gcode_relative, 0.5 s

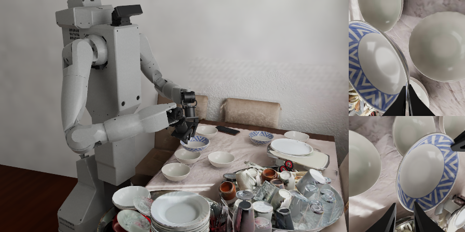R 474 11 198, 1 51 -86, 11 85 51, 22. L 421 152 165, 35 -37 -86, -61 61 -50, 3. Camera 1336 -1410 935, -52 78 -34, 84 55 0

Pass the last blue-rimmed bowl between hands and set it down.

T1 G91 G1 X-50.2 Y-46.8 Z32.3 A13.3 B-3.1 C1.1 S65.3
T2 G91 G1 X48.1 Y89.7 Z-10.6 A-0.2 B-0.4 C8.9 S0.0
